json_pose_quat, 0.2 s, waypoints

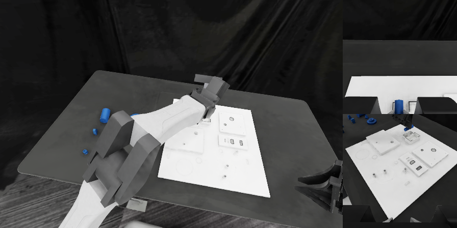R 287 -334 116, 48 64 -59, 79 -61 -2, 30. L 559 -41 58, 79 -1 -61, -1 -100 2, 12. Camera 128 34 548, 61 6 -79, 17 -98 5
{"right": {"position": [0.287, -0.334, 0.116], "rotation": [0.207, -0.804, -0.387, -0.401], "gripper": 0.030}, "left": {"position": [0.559, -0.041, 0.058], "rotation": [0.008, 0.898, 0.000, 0.440], "gripper": 0.012}}

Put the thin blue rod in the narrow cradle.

{"right": {"position": [0.288, -0.334, 0.116], "rotation": [0.208, -0.804, -0.386, -0.402]}, "left": {"position": [0.555, -0.038, 0.036], "rotation": [-0.005, 0.901, 0.006, 0.433], "gripper": 0.000}}
